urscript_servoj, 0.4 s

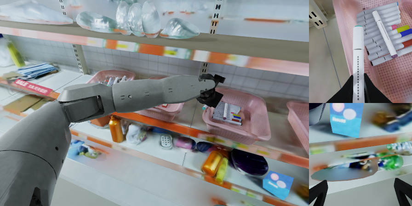R joints 5 -8 1 97 0 -40 -1, 600 -278 -201, 79 -8 -61, 1 -99 14, 89. L joints 70 48 -72 -95 111 42 -53, 747 196 122, 67 -3 -74, -12 -99 -7, 13. Torso joints -43. Base. Head 33 36. Camera 112 80 546, 66 46 -59, 57 -82 1
servoj([0.0931, -0.1371, 0.0132, 1.6923, -0.0010, -0.6960, -0.0156]) # right
rq_move(2) # right
servoj([1.2255, 0.8440, -1.2544, -1.6665, 1.9301, 0.7247, -0.9317]) # left
rq_move(217) # left
set_torso([-0.043])
set_base([0.000, 0.000, 0.0000])
set_head([0.5778, 0.6279])

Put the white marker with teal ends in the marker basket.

servoj([1.2968, 0.6323, -1.3621, -1.4805, 1.9663, 0.6468, -0.9872]) # left
rq_move(255) # left
set_base([0.000, 0.000, 0.0007])
